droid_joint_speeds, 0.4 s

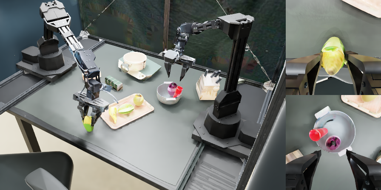R joints -35 3 26 12 70 -130, 143 -188 104, -26 1 -97, -1 100 1, 54. L joints -24 35 -12 -16 63 -105, -252 7 52, -27 1 -96, 0 -100 -2, 32. Camera -810 -574 803, 68 40 -62, 51 -86 0

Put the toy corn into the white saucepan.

[0.00, 0.00, 0.00, 0.00, 0.00, 0.00, 0.00, 0.00, -0.07, -0.10, 0.02, 0.16, -0.05, 1.00]
